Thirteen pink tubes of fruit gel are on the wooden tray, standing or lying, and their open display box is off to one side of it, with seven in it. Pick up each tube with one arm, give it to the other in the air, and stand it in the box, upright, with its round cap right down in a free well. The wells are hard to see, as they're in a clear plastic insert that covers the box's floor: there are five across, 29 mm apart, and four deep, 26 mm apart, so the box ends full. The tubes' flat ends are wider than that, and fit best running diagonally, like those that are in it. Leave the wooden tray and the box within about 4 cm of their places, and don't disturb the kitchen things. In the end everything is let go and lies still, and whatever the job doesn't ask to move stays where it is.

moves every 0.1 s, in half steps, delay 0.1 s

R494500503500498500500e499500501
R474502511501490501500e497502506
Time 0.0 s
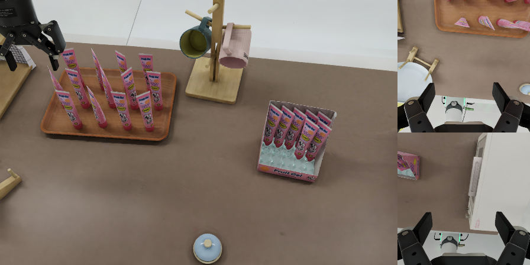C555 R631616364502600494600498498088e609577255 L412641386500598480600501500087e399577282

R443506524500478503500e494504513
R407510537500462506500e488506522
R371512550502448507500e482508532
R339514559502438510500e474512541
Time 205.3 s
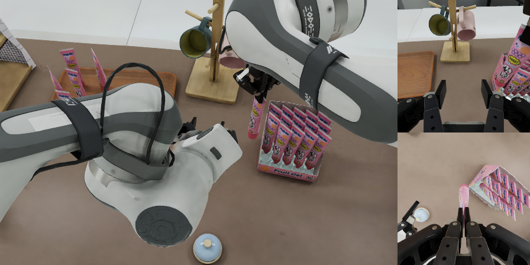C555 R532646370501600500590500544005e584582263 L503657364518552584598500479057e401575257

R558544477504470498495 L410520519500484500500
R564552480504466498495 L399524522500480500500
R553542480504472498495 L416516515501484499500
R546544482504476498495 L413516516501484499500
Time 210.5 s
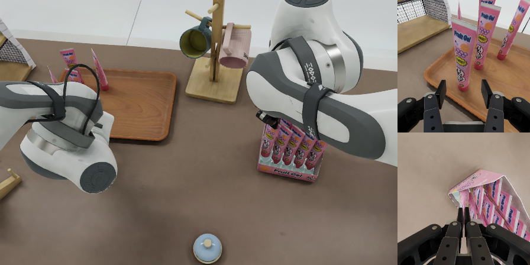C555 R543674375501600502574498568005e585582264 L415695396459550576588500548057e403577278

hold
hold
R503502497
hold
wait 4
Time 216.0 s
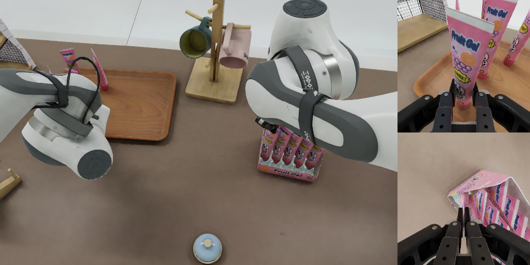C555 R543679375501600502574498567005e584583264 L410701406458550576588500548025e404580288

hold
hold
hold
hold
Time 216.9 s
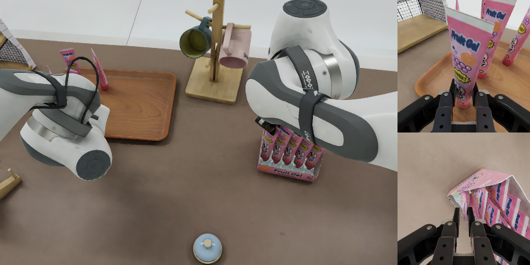C555 R544679374501600501574498567013e584583264 L411699405459550576588500547025e404579286

R500494503 L526426478499510499490
R500490503 L544422467499514499490
R500488503 L548434462499514499490
R500478503 L563450460499516499490
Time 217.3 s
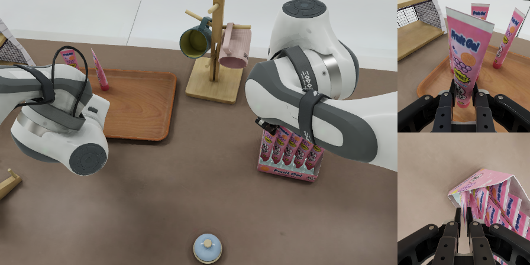C555 R544679374501600501574498568011e584583264 L415690403463551578591500542025e402577278

R500472503 L576464461499516499490
R500466500 L586474462499516499490
R501470499 L567484471500510500490
R501460499501504501500 L567484474499510501490
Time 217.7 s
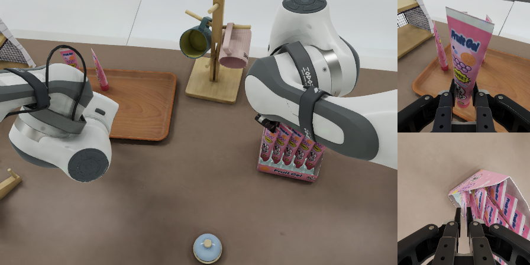C555 R543677374501600501574498568011e584583265 L424684399470552580594500535025e401576270

R503448497 L568482473499512501490
R503436494501508501500 L579476469499514501490
R504444493501508501500 L563478476500512500490
R501432490503510500519 L567476474501512499490
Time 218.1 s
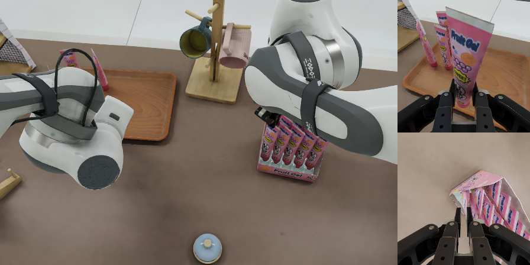C555 R543673375501600501574499568011e584582264 L435682395476552582596501528025e401575267

R497422489501514499519 L569478471499512499490
R494408486501516499518 L581476468499514499490
R494424489503514497506 L564480474499510499490
R491420486504514498500 L568476475501512499490
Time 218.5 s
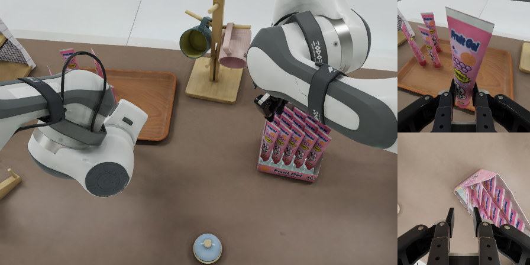C555 R541663374500600500576501565030e586582263 L447679390483553583598501520025e401575264

R488416484503516497500 L571476475500512500490
R485406481503518497500 L585474472499516499490
R489422485504514496500 L570478480500512497490
R488420486504514496500 L573474482501512499490
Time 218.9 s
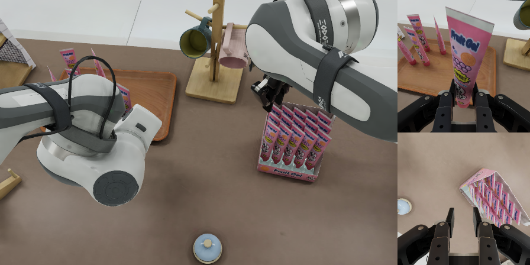C555 R538652372499600499579501561030e586581263 L457676386489553584599501513025e401575262

R488416486504516496500 L578472482501512499490
R487406485504518496500 L591470480501516499490
R491424489504516496500 L576474485500512497490
R485426489504516496500 L577474483500512497490
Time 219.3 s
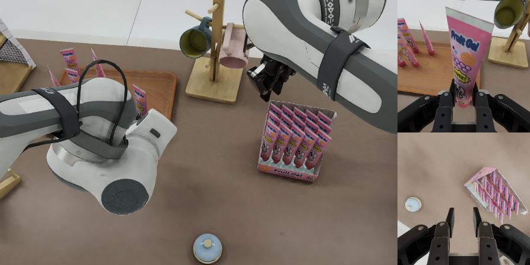C555 R536642371499600499581502558030e586581263 L466673382494553585600501506025e401575260

R482428490504518496500 L580474483500512497490
R475422488503520497500 L592472479500516497490
R478438494504516496500 L576476485501512499490
R466452490503516497500 L580478483501512499490
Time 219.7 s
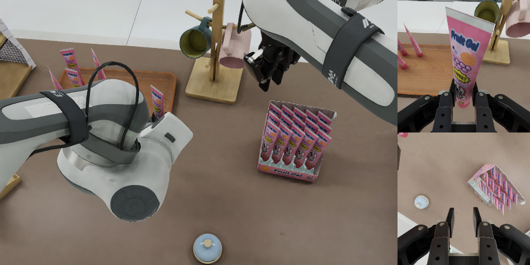C555 R533630368499600499584501554030e585582263 L478669378502552585600501497025e401575260

R451468485503518497500 L583478483499512499490
R438474479501520499500 L595476481499514499490
R448480483501516499500 L579482488499512499490
R457484485501514499500 L584486487499512499490
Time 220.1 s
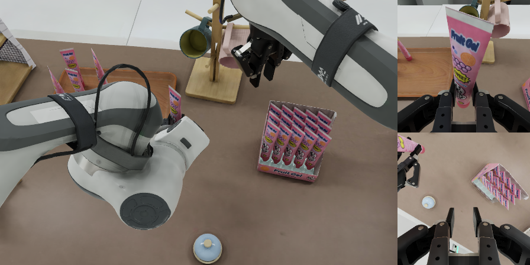C555 R527625365500600499586501550030e582583263 L488665374508551586600501490025e402575259

R464488489503514500500 L590490487499512499490
R465490488501514501500 L604488484499514499490
R474492490501512501500 L589496489497512497490
R481492494501512501500 L591496488497512497490
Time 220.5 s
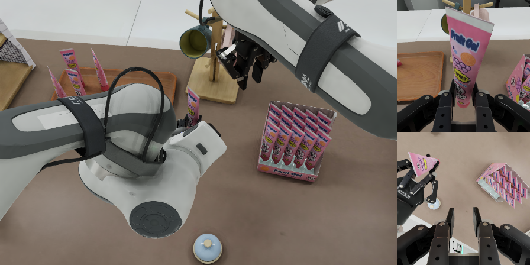C555 R522625363500600499588500548030e580583264 L497661370513550586599501484025e402575259

R490492499501510501500 L592496491496512499490
R494492500501510501500 L596494490497514500490
R494492500501510501500 L589496491496512499490
R494492500503510500500 L580496495497512497490
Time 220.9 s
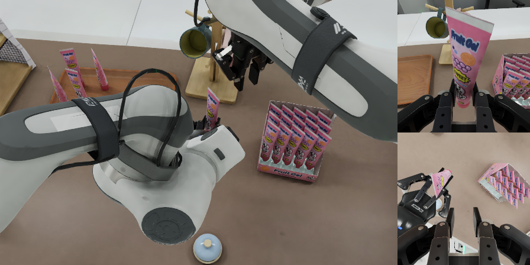C555 R521625362500600499588500548030e580584263 L507658367520549585597502477025e404575261

R496492499503508500500 L569498498497510497490
R497494500 L562496500497510497490
L555496502497508500490
R503500503 L551498503497508500490
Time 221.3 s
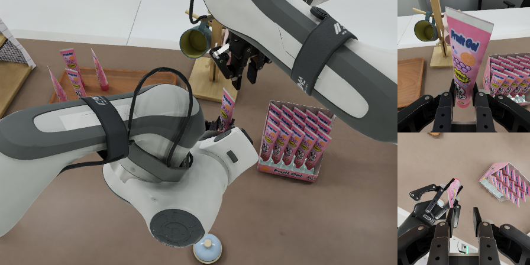C555 R520624362500600500590500544030e579584263 L515656364525548584596501471025e406576262

R504500501 L547500505499506499490
R504502501 L541504505497504497490
L537502507497506497490
L534498507497508497490
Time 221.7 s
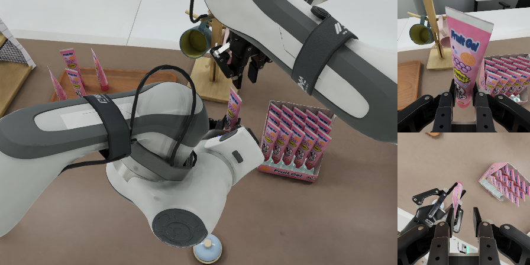C555 R520623362500600500590500544030e579584263 L517654363527548583595502468025e406576262

L532496510499508499490
L526498513499506499490
L522500515
L519502515
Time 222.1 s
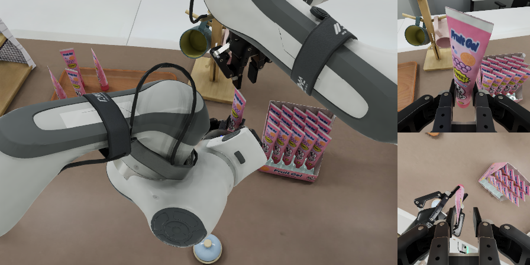C555 R520624362500600500590500544030e579584263 L519653362530548582594502465025e406576262

L518504516
L518504516
L518504516
L518504516
L515508513
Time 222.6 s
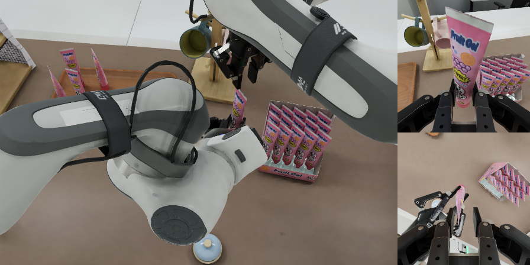C555 R520624362500600500590500544030e579584263 L520652363530548582594501465025e406576263

L512508508
L509506502
L504500498
L501496496
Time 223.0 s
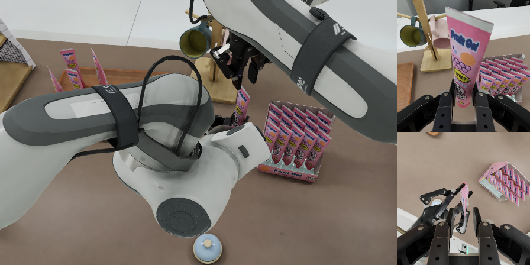C555 R520624362500600500590500544030e579584263 L522654365531549582593501464025e408576266

L497494494
L497496494
L496496496
L494496497
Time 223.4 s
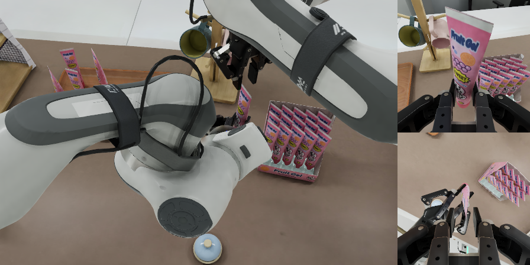C555 R520624362500600500590500543030e579584263 L523654365531549581593501464025e408576266

L494496497
L493496499
L493496499
L493496499
L494496497
L494498497
L496498496
L494502497
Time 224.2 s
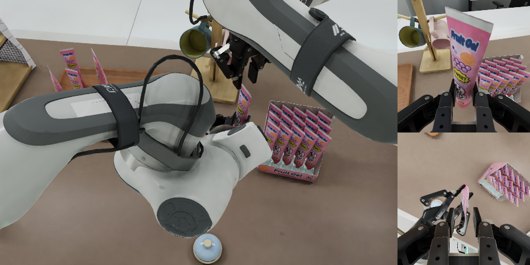C555 R520624362500600501590499544030e579584263 L522653365531549582593501464025e408576266

L494502497
L494504497
L496502499
hold
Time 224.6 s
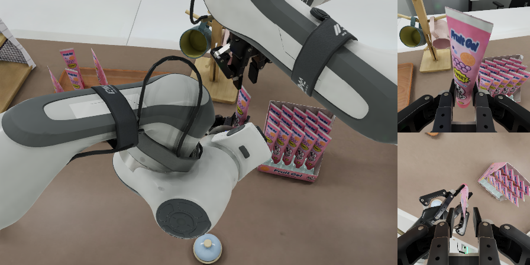C555 R520624362500600500590500544030e580583263 L522653364531549582593500464025e407576265

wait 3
R501506499
R503512497503498500500
R504520496
R504524493
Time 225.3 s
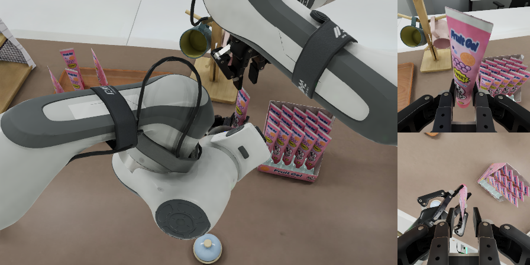C555 R520625362501600501590499544030e580583263 L522653364531549582593501464025e407576265

R502524491
R503522494
R501518496
R501516499
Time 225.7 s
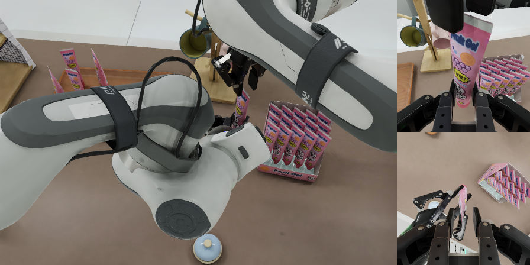C555 R521628362500600502589499545030e582582261 L522653364531548582593501464025e407576265

R501516499
R500514497
R500512497
R500506497500502500482
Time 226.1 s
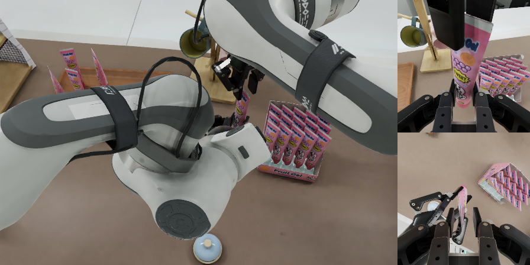C555 R521631362500600502589499545030e582582260 L522653364531548582593501464025e407576265

R500500497500502500482
R500496500500502500483
R500496500
R500496500
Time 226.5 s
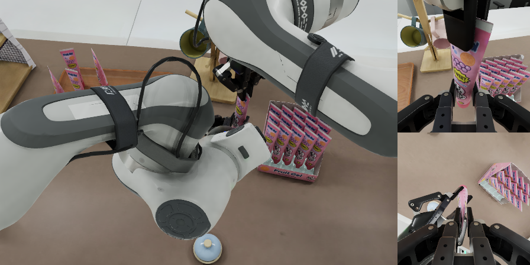C555 R521632361501600501589499545012e582581260 L522653364531548582593501464025e407576265

hold
hold
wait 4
R500500500500502500488
R500500500500502500488
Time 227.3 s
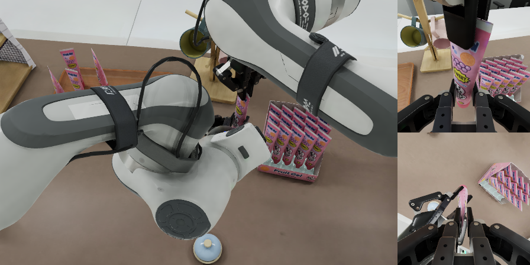C555 R521632361500600502589499545012e583581260 L522653364531548582593501464025e407576265

R500500500500502500488
R501500501500502500495
R501500501500500500495
R501500501500500500495
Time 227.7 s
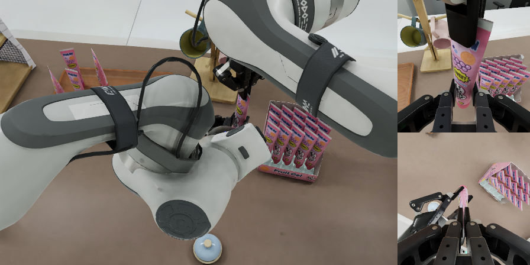C555 R521632361501600502590499544005e583581260 L522653364531548582593501464025e407576265

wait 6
L500502500500500500532
L500502500500500500532
L500502500500500500532
L500502500500500500522
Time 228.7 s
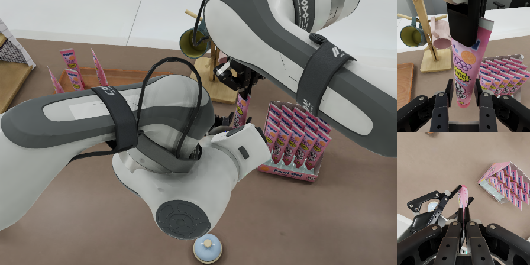C555 R521632362501600502590499544005e583581260 L522653364531548582593501464042e407576265

L500502500500500500509
R496500496
R497500497
R497500497
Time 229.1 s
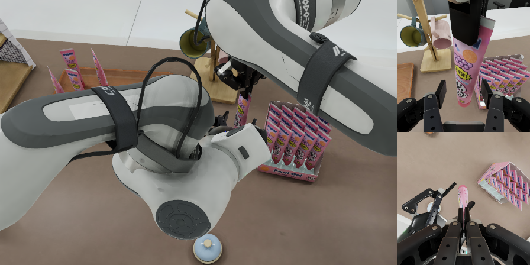C555 R521632362501600502590499544005e583581260 L522653364531548582593501464057e407576265

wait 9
R505498510 L495494490
R506498517 L493488481
R525508526500498500495 L480480468499498501500
R544516532500494500495 L467472456497496500500
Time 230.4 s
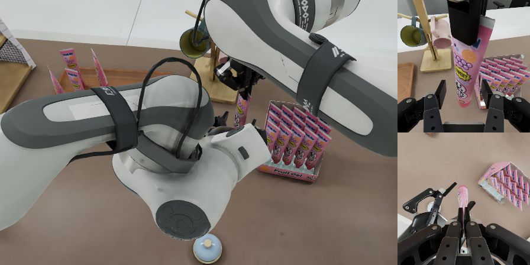C555 R521632362501600502590499544005e583581260 L522653364531549582593500464057e407576265

R565532527500490500495 L448480471496488502500
R579546515499486501495 L433490493494484503500
R584552500499484501495 L426502514493480505500
R586552486497482503495 L425514532492478503500
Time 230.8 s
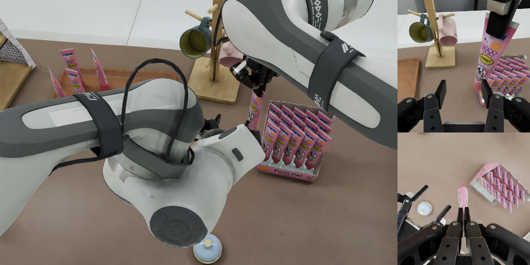C555 R530636366503600502588497547005e586581260 L516652362527550583596498470057e404575261

R587550479499482504495 L423522546489476503500
R588550474499482504495 L422528553489476503500
R565538478499486504495 L442520540492482503500
R564538480497486506495 L445524539490482502500
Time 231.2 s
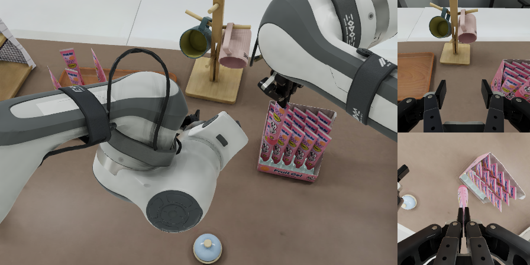C555 R543643364503600502584496554005e594578256 L505655369516553584598497483057e403575260

R567540483500484506495 L447528541490480502500
R579546485500482503495 L442534550487476502500
R563536487500486503495 L457532542489480501500
R564536486500488506495 L457534545489480501500
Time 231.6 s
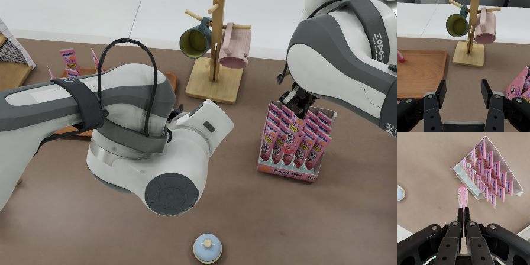C555 R551648362503600501581497559005e601576253 L497657374508554584600498492057e403575261

R567538488500488506495 L454536550489478501500
R576544488502486504495 L448536558489474498500
R569550492502488504495 L445538566489470498500
R557550497502490504495 L447540571490470496500
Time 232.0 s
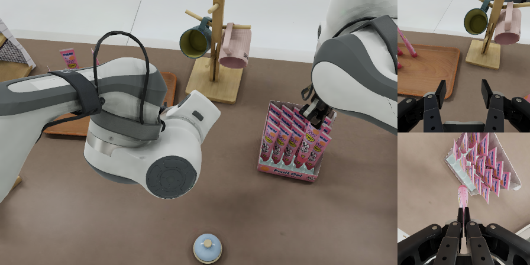C555 R562655360503600501577497564005e608576250 L486663382496557582600499505057e405576265

R545550501502492504495 L448540572490470496500
R531542507500494503495 L450542570490470496500
R525534512 L448542572490470496500
R519528515 L448542572491470498500
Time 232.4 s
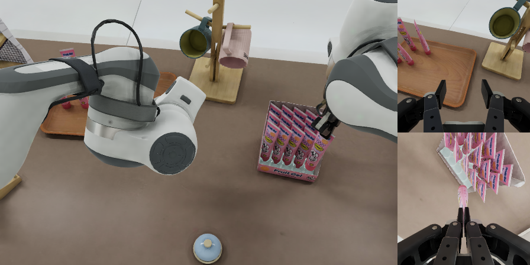C555 R567662359503600501575498566005e611576249 L477667390486559580598499519057e406576270

R518522519 L448542572491468498500
R517518520 L448542572491468498500
R515518522 L450542573493468496500
R514516523 L450542573494470497500
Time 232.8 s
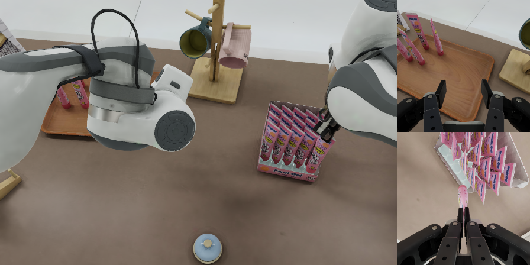C555 R569666359502600501574498567005e611576249 L465672400472560575593499536057e409578278

R513516525 L448544572494468497500
R513516525 L448546572494468497500
R511514524 L448546572496468499500
R510512522 L447546573496468499500
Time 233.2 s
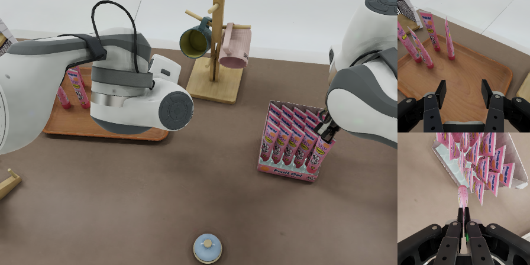C555 R570667360502600501574498568005e611576250 L455677410460560569587500550057e412580286

R508510521 L447546573496468499500
R508508521 L447546573496468499500
R508506518 L446546575499468499500
R508506518 L448546572499470499500
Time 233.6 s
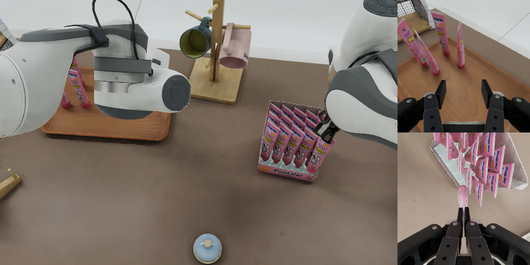C555 R570668360503600501573497568005e610576250 L445682418451559564579500561057e414584294

R508506518 L467538554497478497500
R508506518 L474538549497480497500
R505504515 L478534542497482497500
R501502511 L478532539499484499500
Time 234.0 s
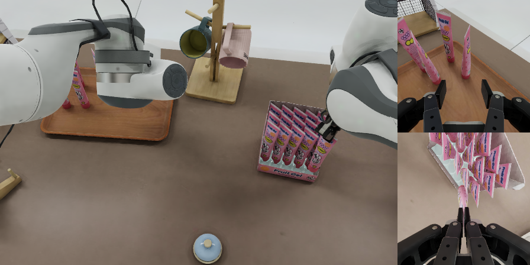C555 R571669361503600502574497568005e610576250 L436687427442558557570500571057e416589303

R496498507 L481532536497486500500
R495496506 L489528527496490499500
R496494504 L495528523496492499500
R497494503 L498528520497494497500
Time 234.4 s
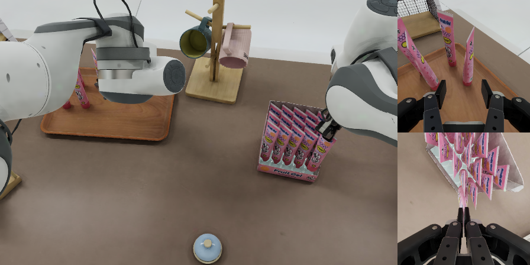C555 R571669363502600501574498567005e609576251 L432690430439557555566500575057e417592307

L498528517497494497500
L497528516497496497500
R501500496 L499526516497496497500
R500500494 L499526516
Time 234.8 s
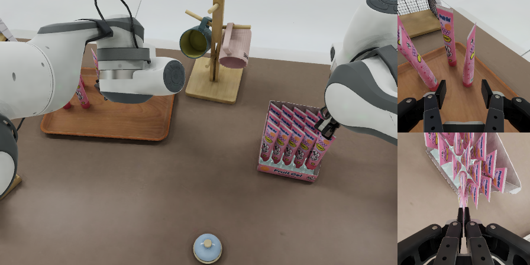C555 R571669363502600502574498567005e608576251 L431692431438557554565500576057e417594309

R500500494 L501526517
R501500496 L502522515
L504518517
L505514515
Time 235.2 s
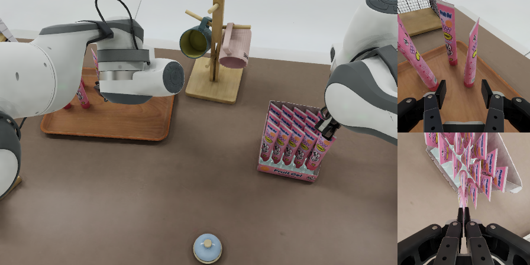C555 R571669363502600501574498567005e608576251 L430694432437557553564500577057e418595310

L508512515
L508510515
L506512514
L508512512
